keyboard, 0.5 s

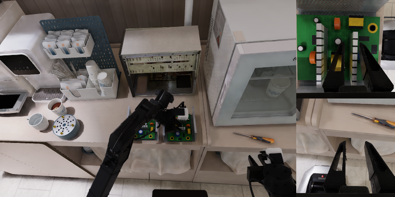R 287 687 200, -1 58 82, 100 -1 1, 27. L 51 793 382, 60 80 -3, -5 0 -100, 19. Camera 845, -9 82 57, 99 12 0

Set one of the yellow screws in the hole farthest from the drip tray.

L> a39 r59 s11 q4
